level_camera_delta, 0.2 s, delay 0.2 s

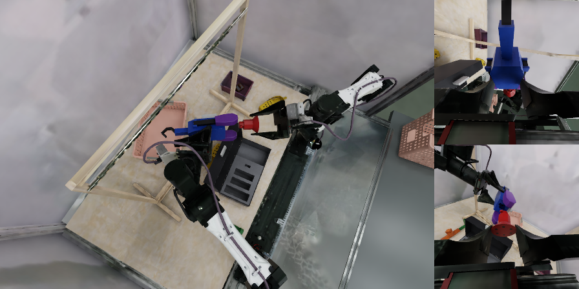R 121 639 273, -99 -7 -10, -8 -27 96, 57. L -32 645 236, 6 25 97, -3 -97 25, 62. Camera 1007, 0 95 31, 100 0 0

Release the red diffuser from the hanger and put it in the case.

R512514502501503495459 L500501502499499501460
